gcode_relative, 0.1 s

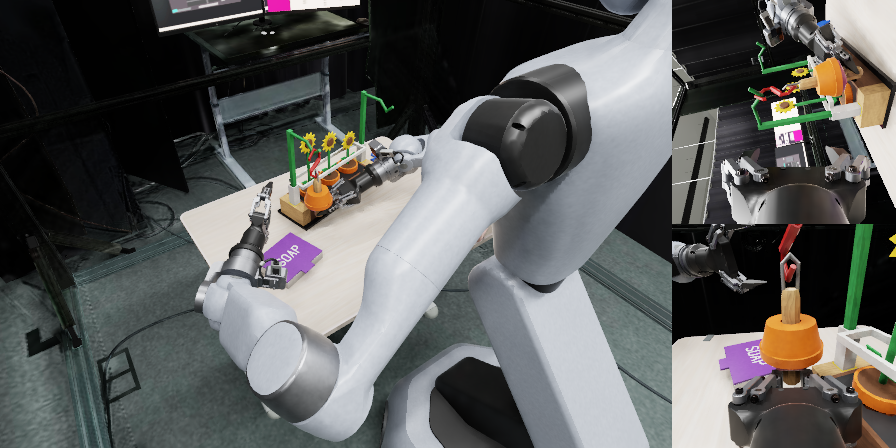R 502 171 79, 12 93 -34, 99 -13 1, 22. L 468 318 216, 74 -67 4, 15 10 -98, 89. Camera -252 611 825, 62 -41 -67, -56 -83 -1

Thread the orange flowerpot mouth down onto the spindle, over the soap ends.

T1 G91 G1 X-0.3 Y1.0 Z-2.5 A0.0 B0.0 C0.0 S0.0
T2 G91 G1 X0.0 Y0.0 Z0.0 A0.0 B0.0 C0.0 S89.8
